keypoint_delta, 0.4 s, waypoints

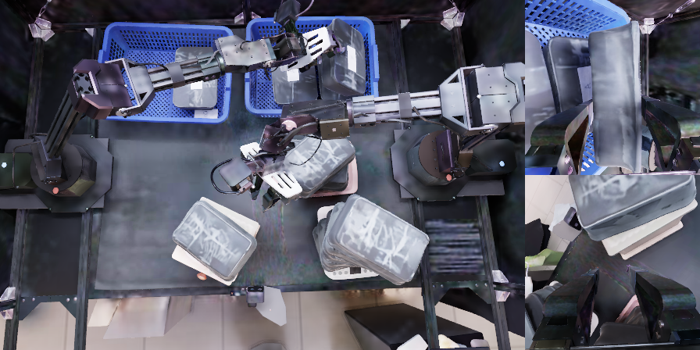R -2 768 95, -26 79 -56, -59 33 74, 30. L 171 806 464, 73 58 35, 63 -78 0, 49. Camera 952, 1 98 20, 100 -1 0

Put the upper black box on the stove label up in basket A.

R473528493513486486509486470 L504519502475527503530461503
